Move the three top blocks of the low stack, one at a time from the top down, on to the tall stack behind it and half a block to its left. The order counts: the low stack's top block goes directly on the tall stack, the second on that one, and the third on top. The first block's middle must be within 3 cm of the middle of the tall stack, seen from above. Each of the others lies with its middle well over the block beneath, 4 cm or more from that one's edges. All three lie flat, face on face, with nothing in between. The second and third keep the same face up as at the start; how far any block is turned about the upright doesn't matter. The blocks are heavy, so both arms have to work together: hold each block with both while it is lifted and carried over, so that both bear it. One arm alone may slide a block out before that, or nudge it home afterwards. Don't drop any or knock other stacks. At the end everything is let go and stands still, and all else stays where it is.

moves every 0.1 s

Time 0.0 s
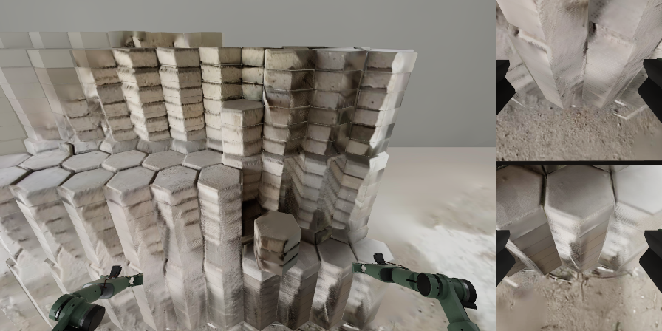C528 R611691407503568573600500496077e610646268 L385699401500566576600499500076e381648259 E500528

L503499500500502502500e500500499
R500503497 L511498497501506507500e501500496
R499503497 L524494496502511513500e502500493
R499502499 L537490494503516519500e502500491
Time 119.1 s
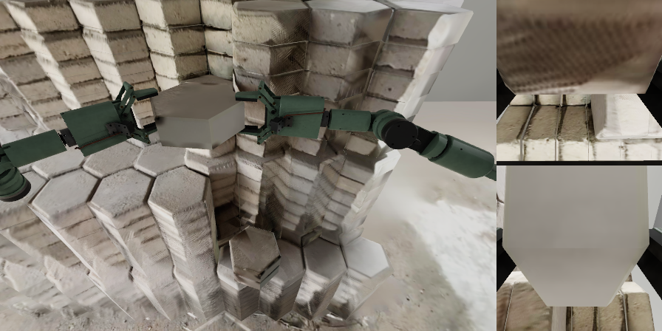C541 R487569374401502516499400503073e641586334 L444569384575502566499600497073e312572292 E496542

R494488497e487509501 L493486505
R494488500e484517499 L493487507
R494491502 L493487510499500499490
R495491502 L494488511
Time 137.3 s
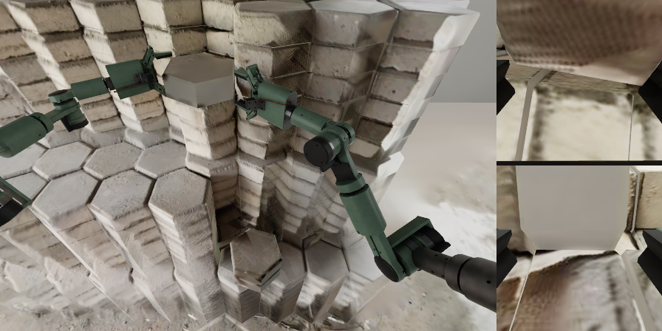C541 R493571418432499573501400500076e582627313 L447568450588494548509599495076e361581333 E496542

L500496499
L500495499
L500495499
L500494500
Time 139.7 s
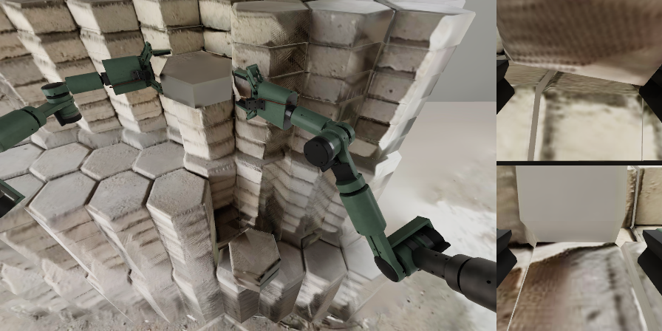C541 R493571418432499573501400500076e582627313 L446567449588498548504600496077e359578333 E496542

hold
L498499499
L497499499
L497499500
L498498500
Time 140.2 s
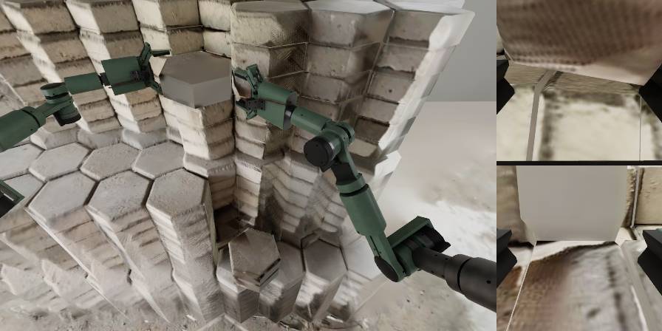C541 R493571418432499573501400500076e582627313 L445567449588498548504600495077e358579332 E496542

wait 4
L498499500
L497499500
L498499500
L498498500
L497498500
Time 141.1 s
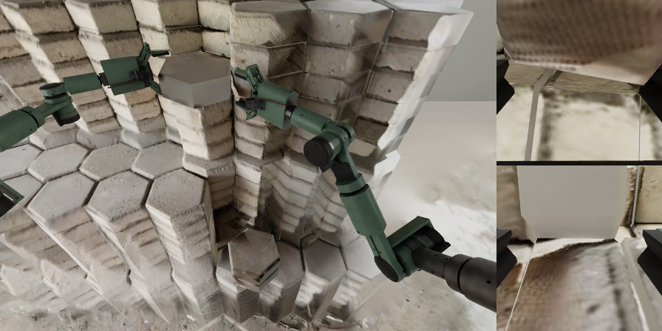C541 R493571418432499573501400500076e582627313 L444567449588498548505600495077e358578332 E496542

L498498500
L498499501
L497499501
L497498500
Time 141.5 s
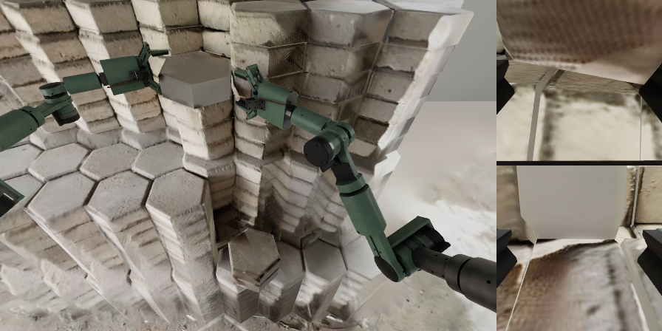C541 R493571418432499573501400500076e582627313 L444567449588498547505600495077e358578332 E496542

L497499500
L497499500
L497498501
L497499501
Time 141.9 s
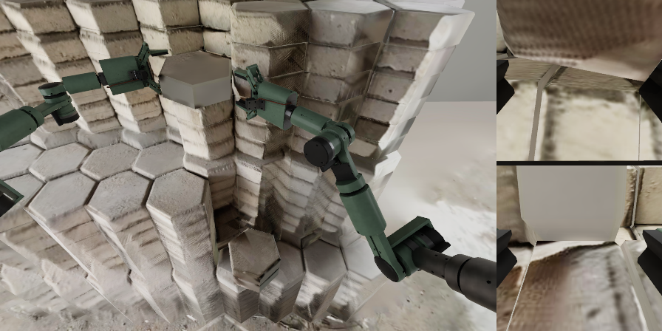C541 R493571418432499573501400500076e582627313 L444568449588499547504600494077e358578332 E496542

L497499500
L500500500500500500500 B500500500
L500500500500500500500
L499499502
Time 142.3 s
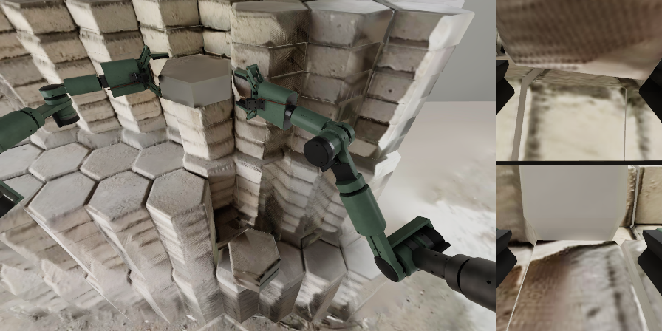C541 R493571418432499573501400500076e582627313 L444569449588500548503600494077e358579332 E496542

L504499499
L505499499
L505499499
L502499499
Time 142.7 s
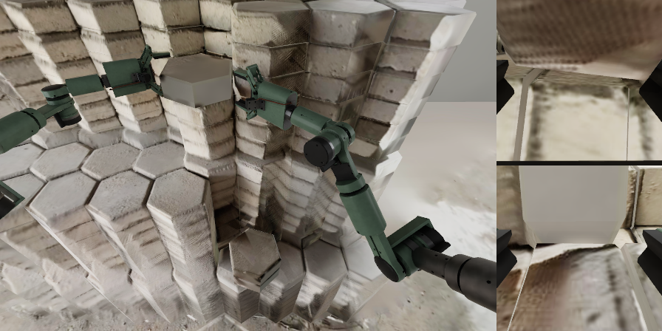C541 R493571418432499573501400500076e582627313 L445569450587500549503600495077e358579332 E496542

L501499498
L501499498
L501499498
hold
